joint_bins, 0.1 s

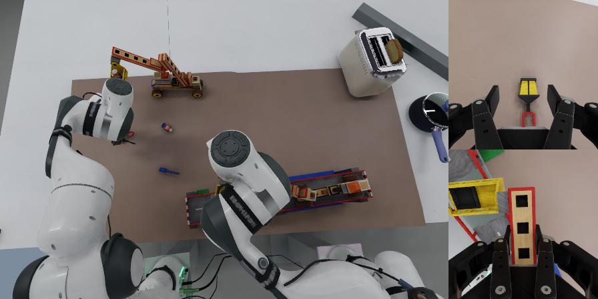R joints -84 -33 115 -74 28 85 -35, 389 94 252, -5 -8 -99, 95 -32 -2, 32. L joints -4 20 6 -101 31 112 -116, 606 588 99, -14 49 -86, 95 30 2, 64. Camera 324 140 934, 23 -2 -97, -5 -100 1

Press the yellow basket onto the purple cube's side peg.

127 128 128 129 128 127 128 0 128 129 128 128 128 129 127 187
